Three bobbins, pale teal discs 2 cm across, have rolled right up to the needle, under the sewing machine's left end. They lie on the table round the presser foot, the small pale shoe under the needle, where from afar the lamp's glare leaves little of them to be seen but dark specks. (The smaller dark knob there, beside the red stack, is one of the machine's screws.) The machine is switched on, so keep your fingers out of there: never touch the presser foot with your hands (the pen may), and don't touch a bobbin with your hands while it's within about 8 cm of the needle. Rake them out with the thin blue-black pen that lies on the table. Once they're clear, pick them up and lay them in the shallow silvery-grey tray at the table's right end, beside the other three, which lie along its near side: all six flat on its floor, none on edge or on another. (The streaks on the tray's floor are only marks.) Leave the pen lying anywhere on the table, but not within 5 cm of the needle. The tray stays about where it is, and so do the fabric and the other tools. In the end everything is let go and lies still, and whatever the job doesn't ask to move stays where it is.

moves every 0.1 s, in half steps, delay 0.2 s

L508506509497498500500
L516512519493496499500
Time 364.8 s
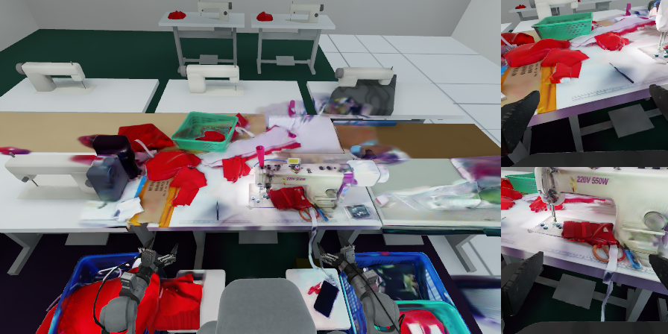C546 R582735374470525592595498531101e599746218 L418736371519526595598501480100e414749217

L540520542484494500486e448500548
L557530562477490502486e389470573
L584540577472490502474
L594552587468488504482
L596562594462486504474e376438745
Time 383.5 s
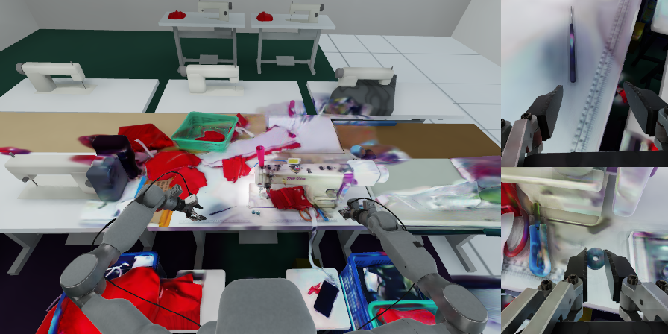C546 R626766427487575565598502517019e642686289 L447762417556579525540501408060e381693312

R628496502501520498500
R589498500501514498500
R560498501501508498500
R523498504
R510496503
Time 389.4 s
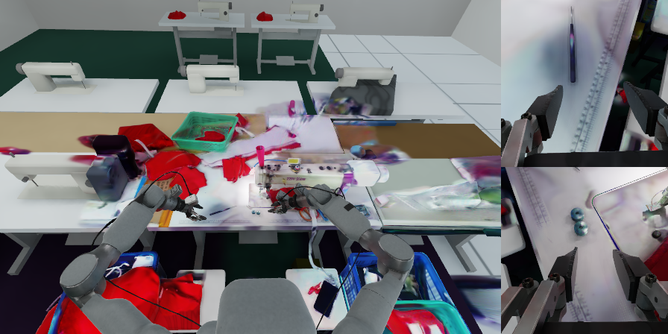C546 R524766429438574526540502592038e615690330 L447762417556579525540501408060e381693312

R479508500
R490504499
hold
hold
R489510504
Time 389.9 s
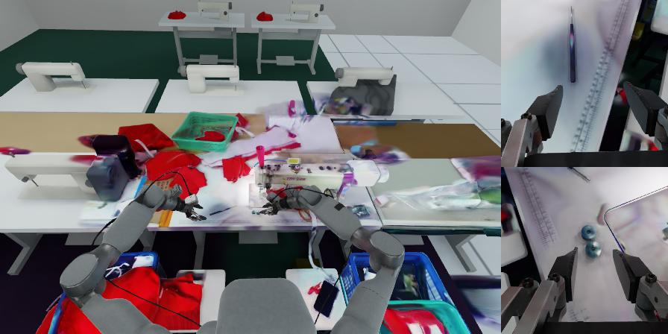C546 R518768428438574525539502592038e611693334 L447762417556579525540501408060e381693312

R481518507
R474534509
R474546512
R485544505
R497536500
R503520503501500498492
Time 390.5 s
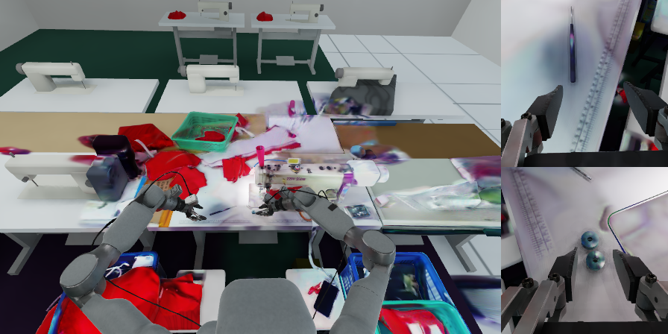C546 R512775430437574525539502592038e608695336 L447762417556579525540501408060e381693312

R502512501501500498492
R500504500500500500477
R500504500500500500481
R500502500500500500487
R500502500500500500494
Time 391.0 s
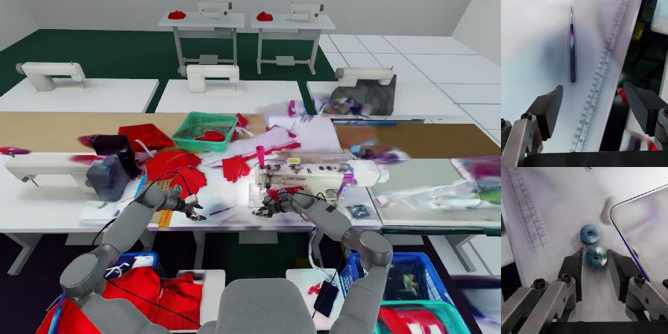C546 R513778430438574525539502592019e607697337 L447762417556579525540501408060e381693312

R500502500500500500494
R500502500500500500494
R500502500500500500504
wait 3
R503488497
R507474495
R522446493
R533424492
R546430495502504501500
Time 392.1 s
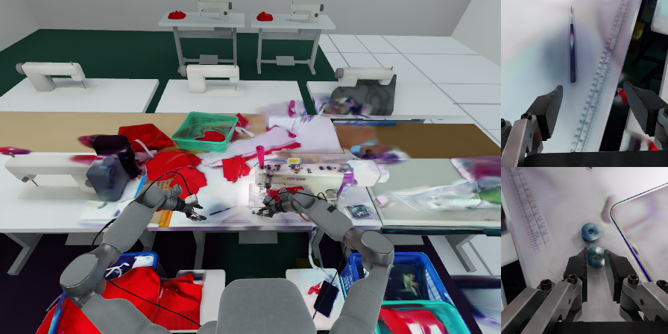C546 R515775429438575525539502592019e609695335 L447762417556579525540501408060e381693312

R554450496502508501500
R576474494502518501500
R593484496502526501500
R614490493500528500500
R624494491499528502500
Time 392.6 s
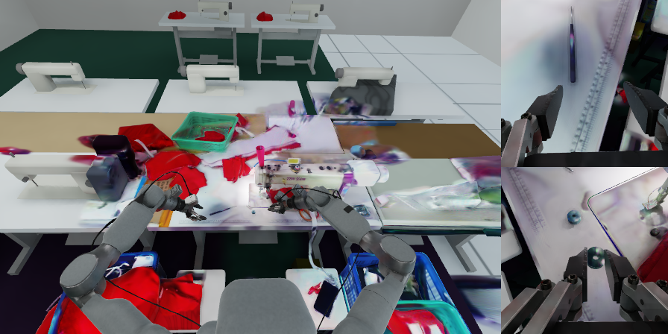C546 R533765429442574533551501586019e620691325 L447762417556579525540501408060e381693312

R633496493502530501500
R633498493502530501500
R630498490499528502500
R633496496500528500500
R636496498502530501500
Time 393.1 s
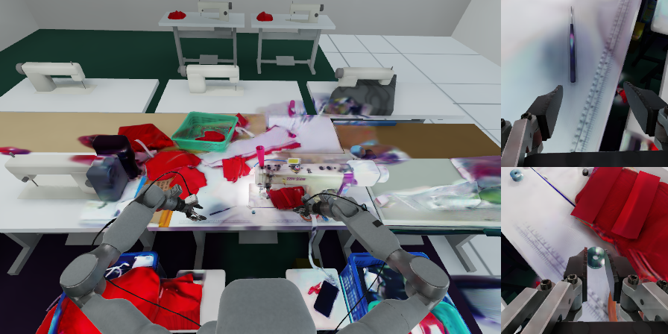C546 R566765427452574547572502570019e633690308 L447762417556579525540501408060e381693312

R636496496502530501500
R639496495500530500500
R640494497500532500500
R642496498502532501500
R642498498502532501500
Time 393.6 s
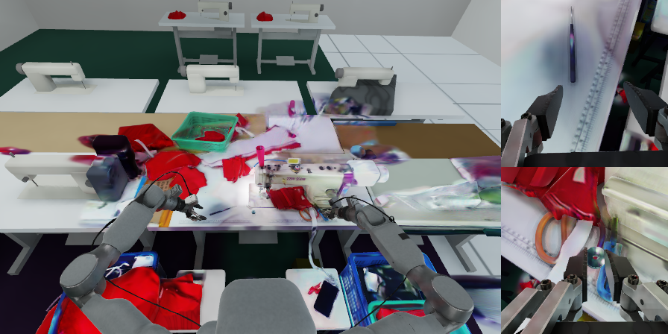C546 R601765427467575558587502548019e639690295 L447762417556579525540501408060e381693312

R644498498500532500500
R642496498501530498500e507510474
R630496499501528498500e504512480
R616498497502526501500
R581496498502518501500
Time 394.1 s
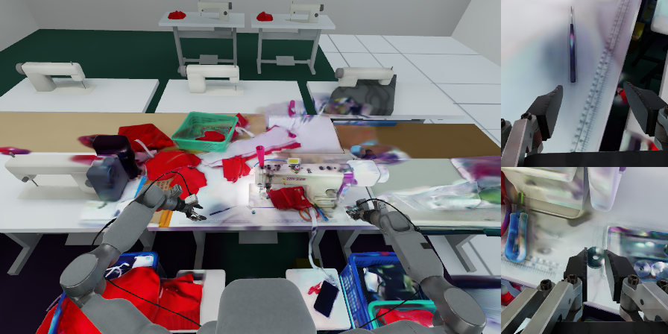C546 R635766426483575564597501524019e642690288 L447762417556579525540501408060e381693312

R557496499500512500500
R523494501
R506492502
R497492503
R499492504
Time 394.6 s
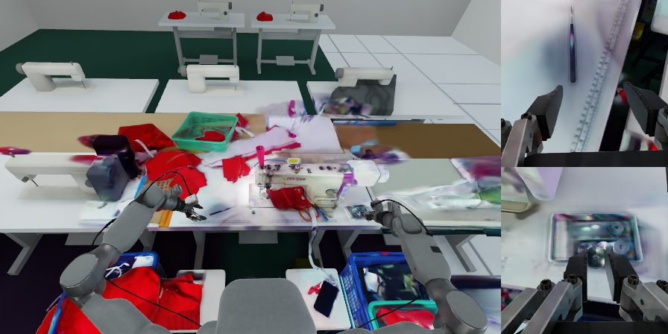C546 R647767425489575565599502515019e642691287 L447762417556579525540501408060e381693312

R499492504
R497492503
R497494503
R497496503
hold
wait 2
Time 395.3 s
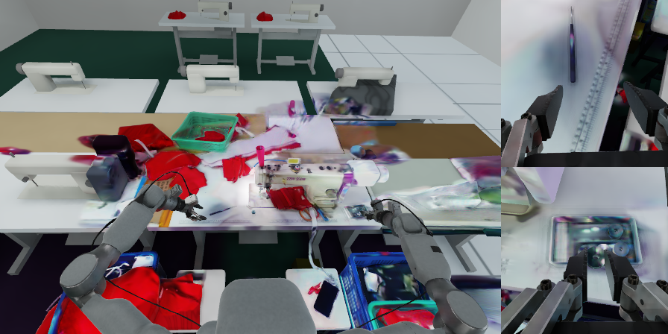C546 R647766426489574566599502515019e642691288 L447762417556579525540501408060e381693312

hold
R497506513
R496510526
R494522550500498500500
R496534566500496500500
R501546548
R513550522
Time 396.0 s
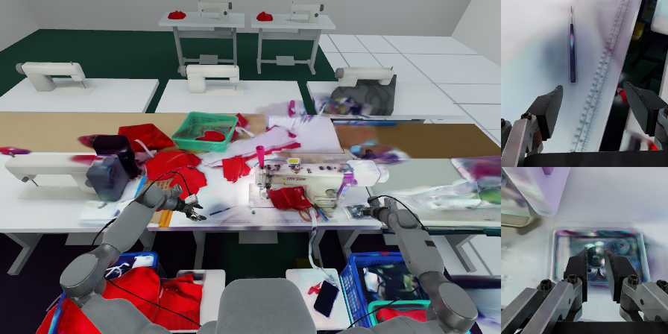C546 R643768436486574566598503518019e639693294 L447762417556579525540501408060e381693312

R517544502
R507534498
R504520498498502499514
R503512497498502499509
R503506497500500500506
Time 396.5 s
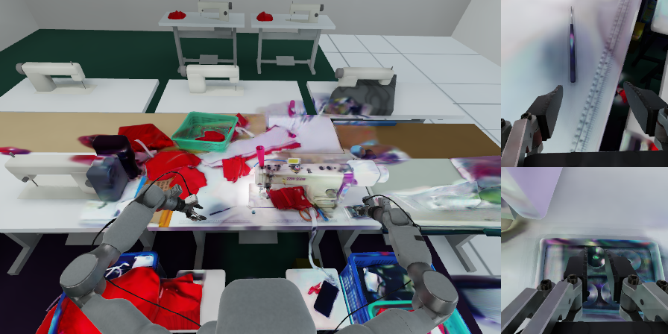C546 R645776439487574566599502517021e636696302 L447762417556579525540501408060e381693312

R501506496
R504506495
R505506497
R505504497
R504502498
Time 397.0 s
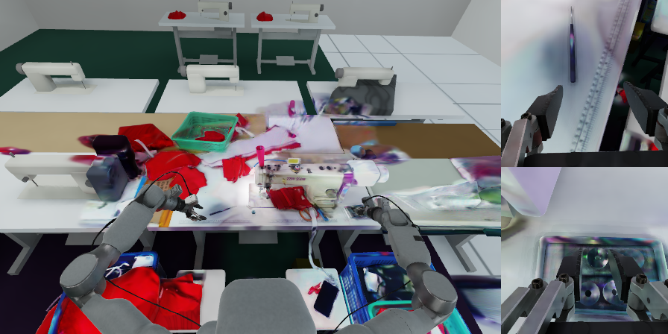C546 R644777439487574566598502517028e636696302 L447762417556579525540501408060e381693312

hold
hold
hold
R501486498
R500472497
R490446497
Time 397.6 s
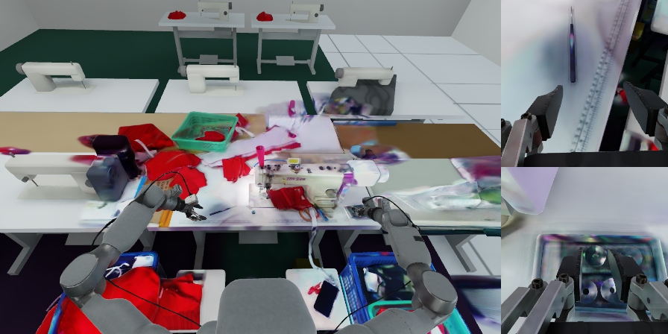C546 R645777438487574566599502517028e636696301 L447762417556579525540501408060e381693312

R476430498
R446440498503496500500
R420460497503492500500
R379482493502488501500
R361488493502488501500
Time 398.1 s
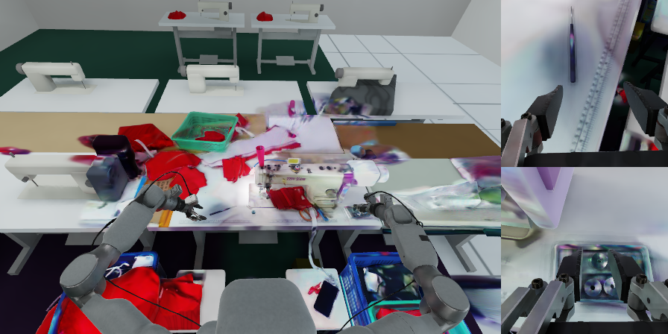C546 R638766436487574566598501517028e638693297 L447762417556579525540501408060e381693312

R343496489499486502500
R343500486499486502500
R343498489502486501500
R342498488500486500500
R342498488499486502505
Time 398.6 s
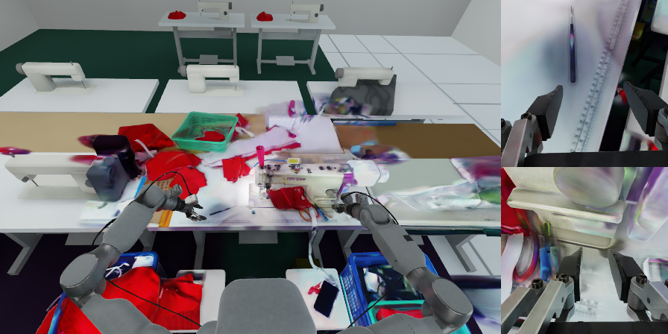C546 R609765434483574565597501524028e639693296 L447762417556579525540501408060e381693312

R342496488500486503505
R346498486500488500505
R347498484500488500500
R344496485500486503500
R350498484502488501500
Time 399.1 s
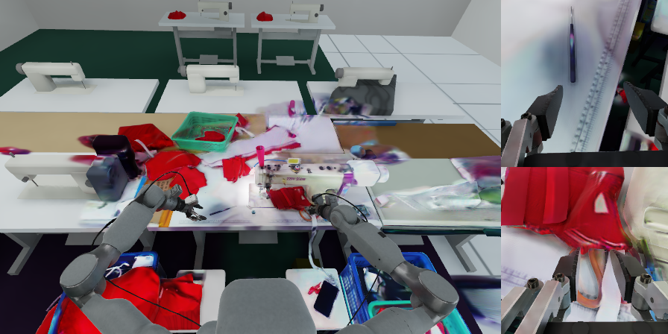C546 R570765432477574563594501533034e634696306 L447762417556579525540501408060e381693312

R349498486500488500500
R346498483499486502500
R350496487502486501500e447498568
R354498488502488501500e440494570
R370506491500492500500
